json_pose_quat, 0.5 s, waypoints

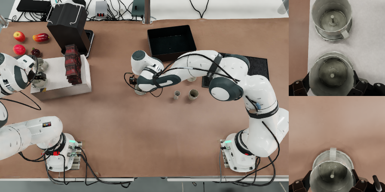R 378 54 37, -1 -1 -100, -15 -99 1, 76. L 365 684 163, 24 5 -97, 16 -99 -1, 76. Camera -191 18 1187, 40 1 -92, 0 -100 -1
{"right": {"position": [0.378, 0.054, 0.037], "rotation": [0.006, 0.997, -0.075, -0.006], "gripper": 0.076}, "left": {"position": [0.365, 0.684, 0.163], "rotation": [0.014, -0.989, -0.081, -0.123], "gripper": 0.076}}

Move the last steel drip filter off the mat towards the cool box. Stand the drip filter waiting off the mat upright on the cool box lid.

{"right": {"position": [0.382, 0.056, 0.034], "rotation": [0.003, 0.997, -0.077, -0.002], "gripper": 0.090}, "left": {"position": [0.365, 0.683, 0.161], "rotation": [0.008, -0.989, -0.078, -0.123], "gripper": 0.089}}
